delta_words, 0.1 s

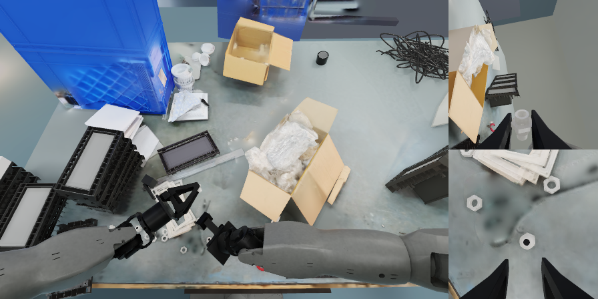R -34 763 131, -42 89 19, 59 11 80, 32. L -78 553 228, 79 -9 61, 3 -98 -19, 18. Base. Head 0 58. Camera 819, 0 85 53, 100 0 0

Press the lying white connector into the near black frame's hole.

R right 9 up 15 away 1 tipnear 2 cw 4 tipleft 6 close 6 L right 1 down 4 away 1 ccw 1 tipright 3 close 5 B500500500
